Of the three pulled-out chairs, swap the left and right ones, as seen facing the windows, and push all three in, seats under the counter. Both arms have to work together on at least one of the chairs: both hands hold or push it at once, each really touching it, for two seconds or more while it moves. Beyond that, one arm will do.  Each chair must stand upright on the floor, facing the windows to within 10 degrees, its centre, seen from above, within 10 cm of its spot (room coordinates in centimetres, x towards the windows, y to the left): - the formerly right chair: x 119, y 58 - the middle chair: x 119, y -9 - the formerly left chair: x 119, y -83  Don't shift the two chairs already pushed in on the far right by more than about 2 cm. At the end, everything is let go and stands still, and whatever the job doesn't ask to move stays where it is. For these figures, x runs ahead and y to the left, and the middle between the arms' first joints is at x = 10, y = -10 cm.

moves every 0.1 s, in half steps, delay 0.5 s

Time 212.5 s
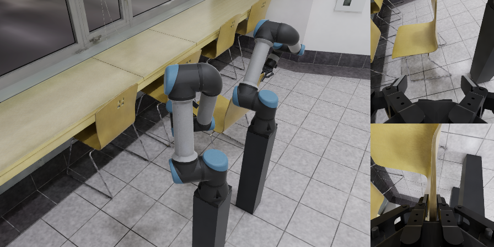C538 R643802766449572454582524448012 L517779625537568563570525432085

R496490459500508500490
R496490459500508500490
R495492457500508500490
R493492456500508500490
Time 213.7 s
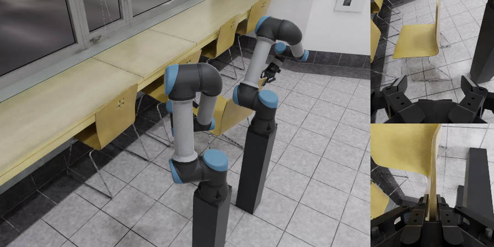C538 R642802750444573459576524440012 L517779625537568563570525432085

R491492465500508500490
R491492468500508500490
R492492470500506500490
R492494473500506500490
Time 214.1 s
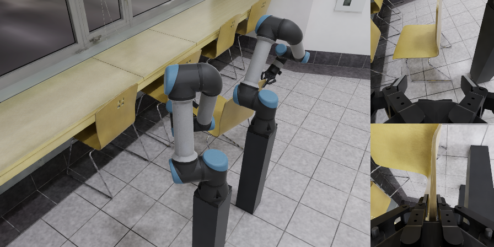C538 R641802745443573461574525437012 L517779625537568563570525432085

R493494477
R494494478500506500490
R494494481
R494494481
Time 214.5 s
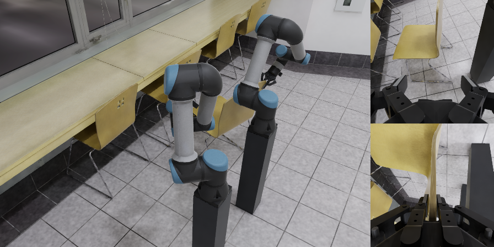C538 R641802741442573463572525435012 L517779625537568563570525432085

R494494484
R495492485501504502490
R495492485
R497494487
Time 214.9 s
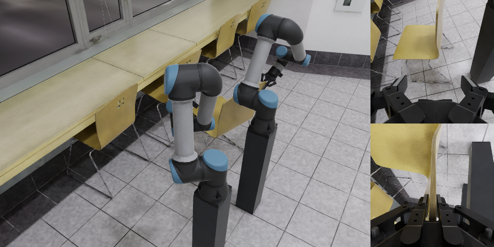C538 R640802738442573464571525434012 L517779625537568563570525432085

R495494488
R496494490500504500490
R495494491
R496494493
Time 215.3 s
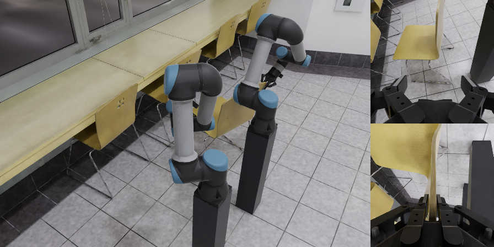C538 R640802736441573465570525433012 L517779625537568563570525432085

R496496495
R497496497
R497498497
R497500500
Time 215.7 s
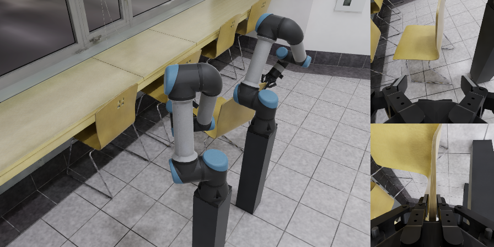C538 R640802734441573466570525433012 L517779625537568563570525432085

R497502500
R497504500
R496504498
R496504498
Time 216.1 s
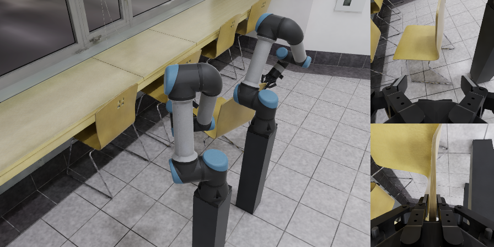C538 R639802734441573466569525432012 L517779625537568563570525432085

R496502498
R496500498
R496500498
R496498498
R496498498
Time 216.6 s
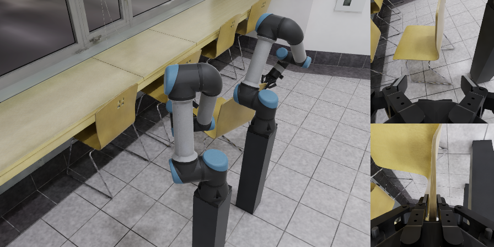C538 R640803734441573466569525432012 L517779625537568563570525432085

R496498498
R496498498
R496498498
R496498498
R496498498
R496498498
R496498498
R496498498
R496498498 L507502515500504500500
R496498498 L527506553500510500500
R496498498 L560514609500520500500
R496498498 L603524665500532500500
R496498498 L647536709500542500500
R496498498 L627532673500536500500
R496498498 L652540681500538500500
R496498498 L664546670500538500500
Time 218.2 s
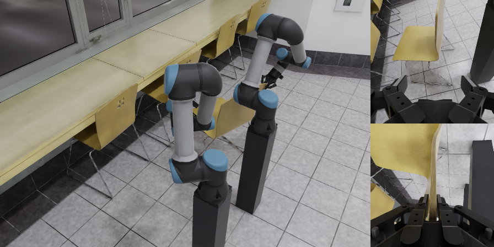C538 R640803734441573466569525432012 L518779627538568562569525431085

R496498498 L670550659500536500500
R496498498 L650544630500532500500
R496498498 L609532588500522500500
R496498498 L569522552500514500500
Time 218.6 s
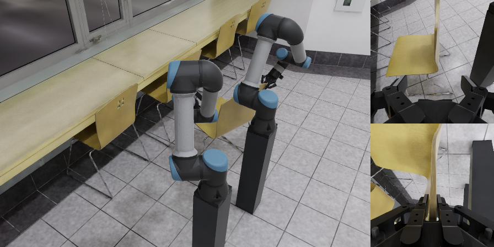C538 R640803734441573466569525432012 L531782648546568557558525423085

R496498498 L536512527500508500500
R496498498 L519508513
R496498498 L510506505
R496498498 L505504503
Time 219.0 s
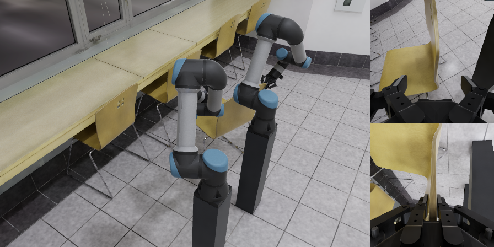C538 R640803734441573466569525432012 L549787667554568549547525415085

R496498498 L503504500
R496498498
R496498498
R496498498
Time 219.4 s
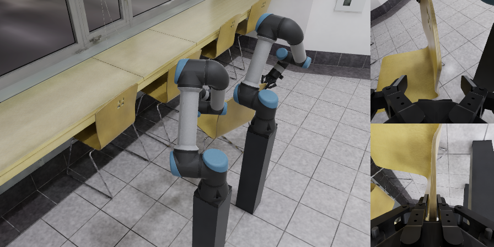C538 R640803734441573466569525432012 L556789672556568547543525413085

R496498498
R496498498
R496498498
R496498498
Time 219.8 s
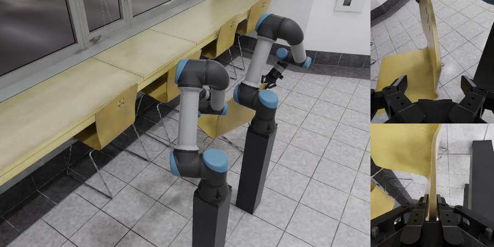C538 R640803734441573466569525432012 L556789672556568547542525413085

R496498498498500501540 L505506506500498500477
R496498498498500501540 L512514511500498500477
R496498498498500501540 L520522517500498500477
R496498498498500501540 L526528520
R496498498498500501540 L528530523500500500491
R497498500498500501528 L529532525
R500498500500500500513 L528530523
R501498502500500500510 L529532525
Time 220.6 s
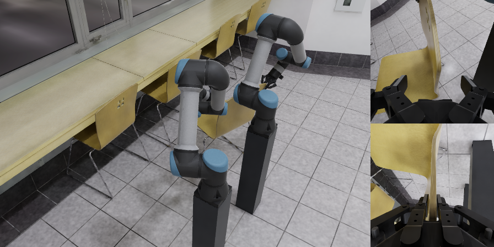C538 R640803734441573466569525432015 L557790672556568547543525413078

R501500502500500500505 L529532525
L529532525
L529532525
L531532526
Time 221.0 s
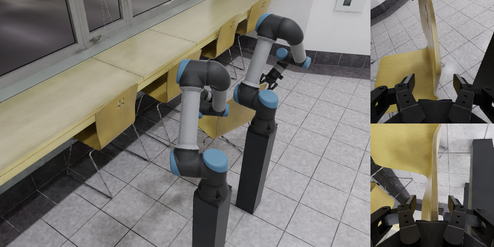C538 R639803733440573466569525432054 L560794675556568547543525413062

L531532526
R501500502 L529532525
R501510504495498504500 L523524520
R502520509491496508500 L515516514
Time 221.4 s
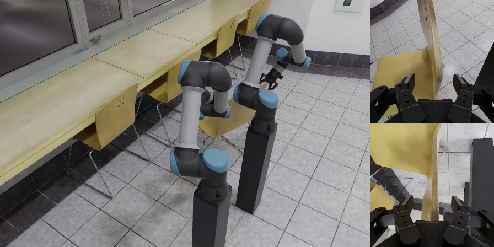C538 R639803733440572466569525432061 L563798677556568547543525413062

R503530513486494512500 L508508509
R503536516483492514500 L505504506
R503532513485494513500 L503500503
R501534513485494513500
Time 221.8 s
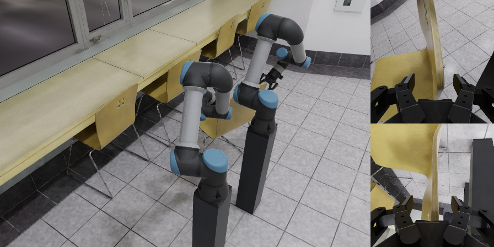C538 R639803733440572466569525432061 L566802680556568547543525413062

R499536511485494510500
R496540511484492512500
R495544510484492512500
R495546510484492512500
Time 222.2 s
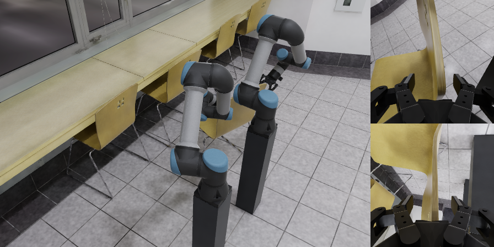C538 R639806735438568461569524432061 L568803681556568547543525413062

R495538507488494510500
R494538505488494510500
R490538504488494510500
R489540502488494510500
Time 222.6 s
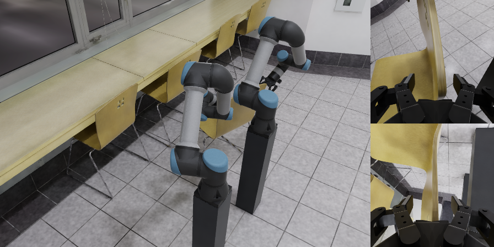C538 R640810737436562455570523432061 L568803681556568547543525413062

R487544501488494510500
R486544499488494510500
R486544499487494509500
R486540499487494509500
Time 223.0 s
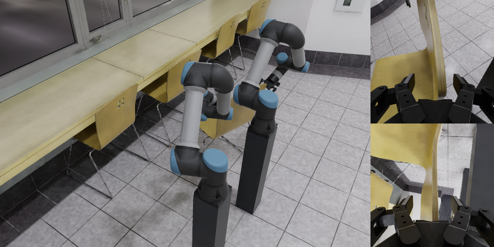C538 R639815738434557450571523433061 L568803681556568547543525413062

R485536498488494508500
R486534496491494508500
R488530495492496507500
R488528495492496507500
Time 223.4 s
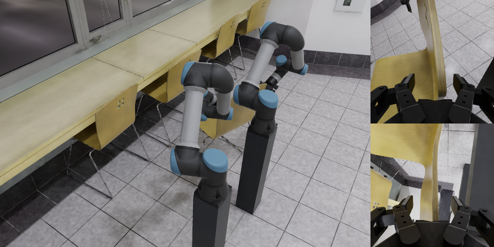C538 R637820738433551446571523433061 L568803681556568547543525413062

R488524495494496505500
R490522495494496505500
R490520495494498505500
R492518497495498504500
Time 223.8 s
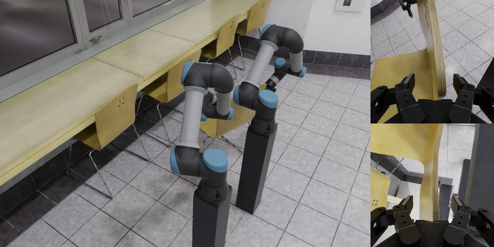C538 R636825738433546442572522434061 L568803681556568547543525413062

R492516497495498504500
R492514497
R495512497495498504500
R495510497
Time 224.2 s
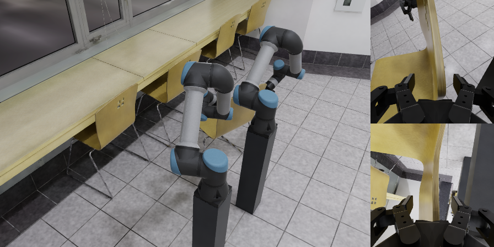C538 R634828738433543440572522435061 L568803681556568547543525413062

R495510497
R495508497
R495508497497498503500
R496508498
